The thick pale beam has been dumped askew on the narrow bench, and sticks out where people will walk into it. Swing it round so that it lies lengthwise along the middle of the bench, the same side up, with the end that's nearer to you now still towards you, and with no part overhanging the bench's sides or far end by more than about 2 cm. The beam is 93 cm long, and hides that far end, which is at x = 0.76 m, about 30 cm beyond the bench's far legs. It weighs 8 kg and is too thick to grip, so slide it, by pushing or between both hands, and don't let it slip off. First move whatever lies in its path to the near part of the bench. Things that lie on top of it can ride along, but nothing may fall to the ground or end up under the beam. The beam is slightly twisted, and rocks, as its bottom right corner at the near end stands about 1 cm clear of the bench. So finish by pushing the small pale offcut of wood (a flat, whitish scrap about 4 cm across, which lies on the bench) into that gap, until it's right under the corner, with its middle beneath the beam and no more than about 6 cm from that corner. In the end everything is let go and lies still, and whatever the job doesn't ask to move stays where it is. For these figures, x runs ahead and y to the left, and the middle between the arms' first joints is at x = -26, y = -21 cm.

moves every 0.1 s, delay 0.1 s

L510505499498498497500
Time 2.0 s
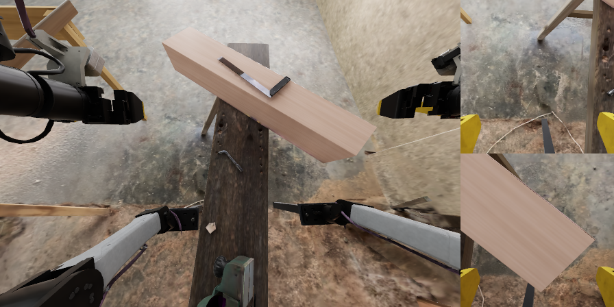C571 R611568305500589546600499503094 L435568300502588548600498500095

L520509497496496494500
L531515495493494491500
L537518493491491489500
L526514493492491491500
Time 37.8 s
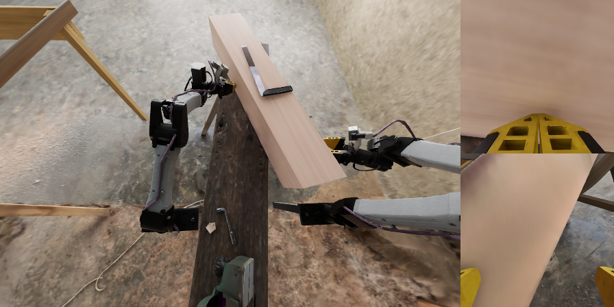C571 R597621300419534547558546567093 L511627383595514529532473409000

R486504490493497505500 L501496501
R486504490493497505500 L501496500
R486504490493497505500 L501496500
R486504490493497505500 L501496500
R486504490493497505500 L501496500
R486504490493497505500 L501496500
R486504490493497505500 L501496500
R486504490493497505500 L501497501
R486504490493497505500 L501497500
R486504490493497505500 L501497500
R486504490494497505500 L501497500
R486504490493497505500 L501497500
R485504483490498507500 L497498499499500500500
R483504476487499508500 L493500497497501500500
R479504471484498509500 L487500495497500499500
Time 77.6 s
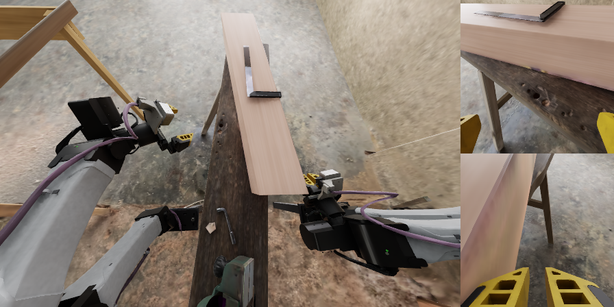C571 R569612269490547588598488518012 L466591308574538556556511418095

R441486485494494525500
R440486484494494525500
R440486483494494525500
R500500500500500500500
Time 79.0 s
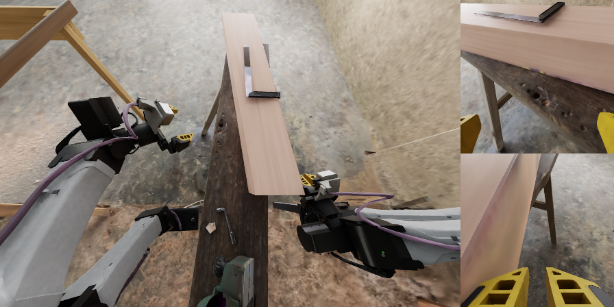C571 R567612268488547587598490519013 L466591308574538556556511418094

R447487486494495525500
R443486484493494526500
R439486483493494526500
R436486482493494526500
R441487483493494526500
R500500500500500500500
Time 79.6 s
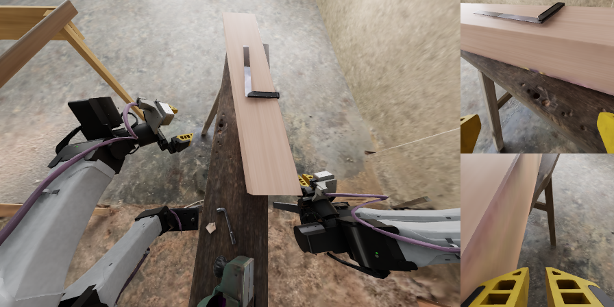C571 R565613268489547588597488519013 L466591308574538556556511418094

R500500500500500500500
hold
R498500499
R498500499
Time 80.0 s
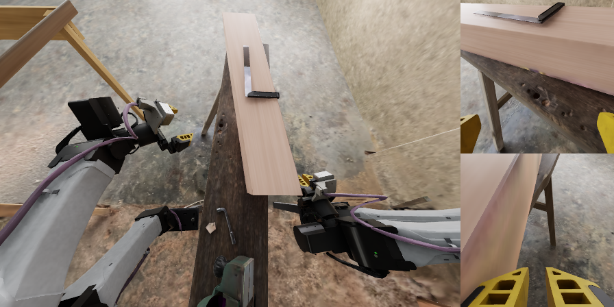C571 R565613268489547588597488519013 L466591308574538556556511418094

R496501497497499502500
R495503495494499502500
R491502495494498504500
R488501494494498506500
R483498494495498509500
R478495494495498512500
R473490493496498516500
R466485493497497520500
R461479493498498524500
R457474493499498529500
R454474492499497529500
R452474492499497528500
R447473490499497528500
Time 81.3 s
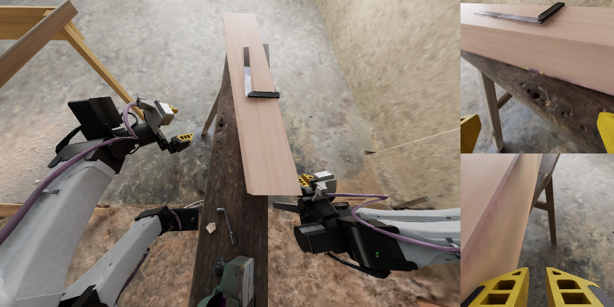C571 R565613268488547587597488519013 L466591308574538556556511418094

R443473489499497528500
R437473488499497529500
R434472487499497530500
R500500500500500500500
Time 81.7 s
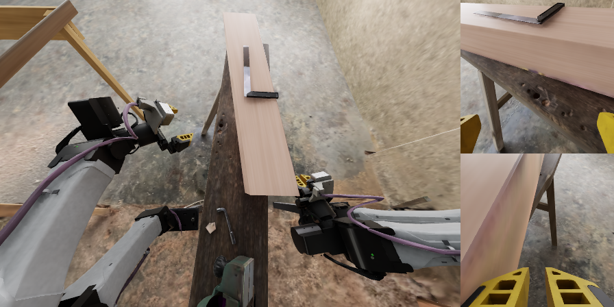C571 R563612268489546588597487519013 L466591308574538556556511418094

hold
hold
R498500499
R499501499
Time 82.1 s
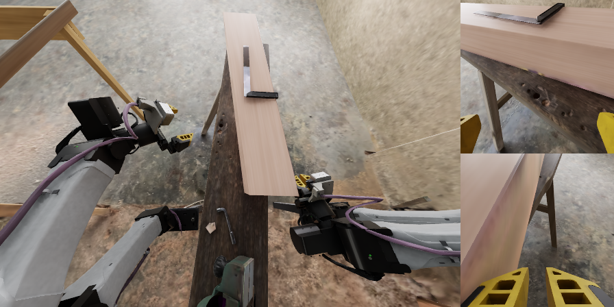C571 R562612268489545588597488519013 L466591308574538556556511418094

R499501499
R499502499
R499502499
R499502499
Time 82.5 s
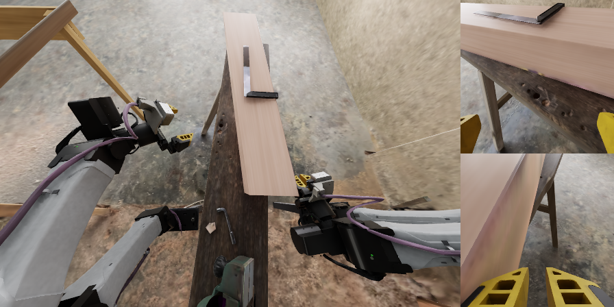C571 R562611268488545588597488519013 L466591308574538556556511418094

R499502499
R495504496496499501500
R490507493493498503500
R484504492493497507500
R478501491493497510500
R472497491494497514500
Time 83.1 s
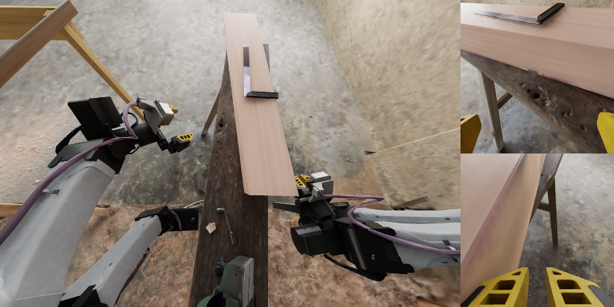C571 R562612267488547587597488520013 L466591308574538556556511418094

R465492490495497519500
R461489489495497522500
R457486489495497525500
R455486488495497525500
R453485488495496526500
R452484488496497525500
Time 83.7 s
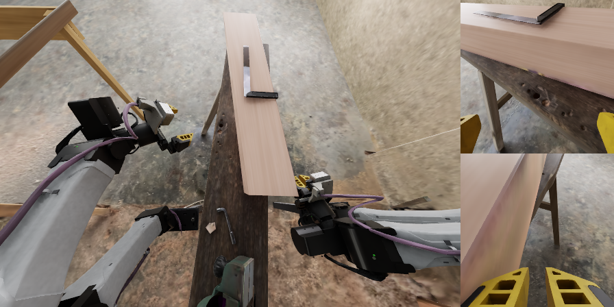C571 R562612267487547587597490521013 L466591308574538556556511418094

R452484488496497524500
R450484487496497524500
R449483487496497525500
R448482487496497526500
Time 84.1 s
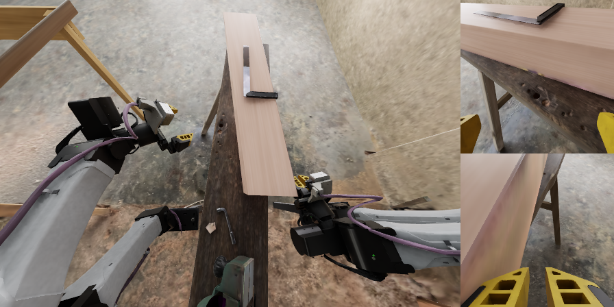C571 R561612267487547587597489521012 L466591308574538556556511418094

R448482487496497526500
R448483487495497526500
R447484486495497526500
R448484486495497525500
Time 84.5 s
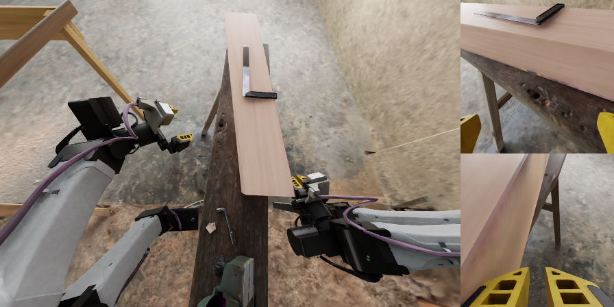C571 R559612267487547587597488521012 L466591308574538556556511418094

R447484486495497526500
R500500500500500500500
R500500500
hold
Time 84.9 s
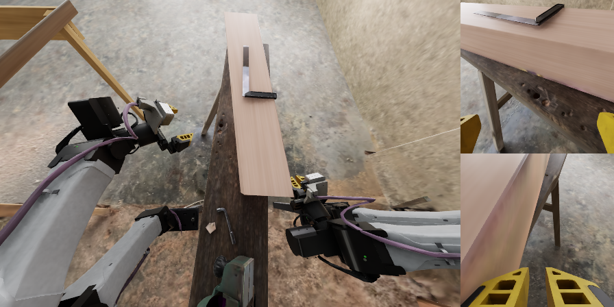C571 R559612267487547588597488521013 L466591308574538556556511418094

R498500499
R505501499499499502513
R511501499498498502513
R516502498497497502536
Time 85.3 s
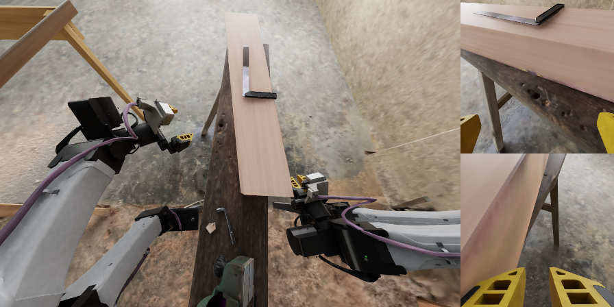C571 R560612267486547587597489521025 L466591308574538556556511418094

R519502498496497501530
R520503498497498499540
R516504497497498499528
R512504499498499498528
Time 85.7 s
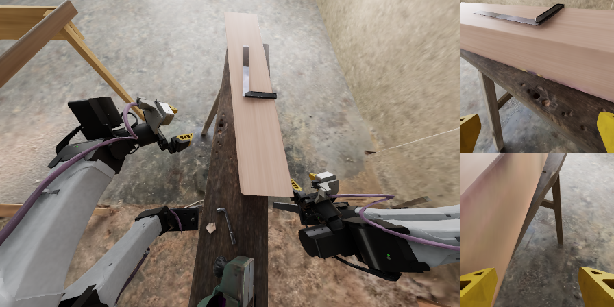C571 R567612267483548586597491524079 L466591308574538556556511418094

R504503498498499499514
R501502498498500500507
R498502498
R498502498
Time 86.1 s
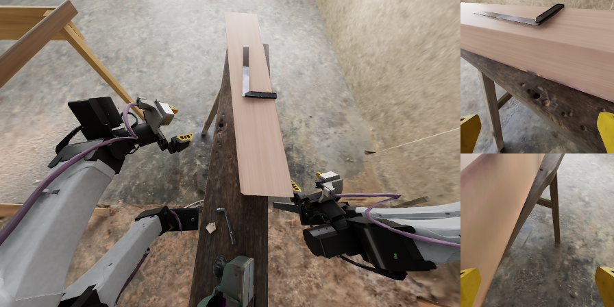C571 R568612267483549585596490525092 L466591308574538556556511418094

R498502498
R495502498
R493502498
R491500497498500502500
R489499497498500504500
R482496496498500509500
